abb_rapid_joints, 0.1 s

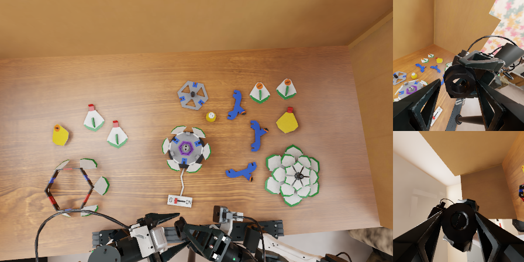R joints 73 41 53 0 19 103, 125 -6 463, 58 78 23, -9 34 -94, 55. L joints -45 57 91 -55 29 -9, 122 11 460, 25 -91 -32, -88 -35 30, 62. Camera 271 -28 1115, 12 -2 -99, -4 -100 1
T_ROB_R: MoveAbsJ [73.2,40.6,53.0,0.2,19.1,102.8], vmax, fine, tool0;
T_ROB_R: g_MoveTo 54.6;
T_ROB_L: MoveAbsJ [-45.2,56.9,91.5,-55.3,29.2,-8.7], vmax, fine, tool0;
T_ROB_L: g_MoveTo 62.0;

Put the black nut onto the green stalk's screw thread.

T_ROB_R: MoveAbsJ [72.6,40.4,51.9,1.2,18.2,102.7], vmax, fine, tool0;
T_ROB_R: g_MoveTo 13.6;
T_ROB_L: MoveAbsJ [-43.1,58.5,94.8,-59.7,30.2,-8.4], vmax, fine, tool0;
T_ROB_L: g_MoveTo 60.2;
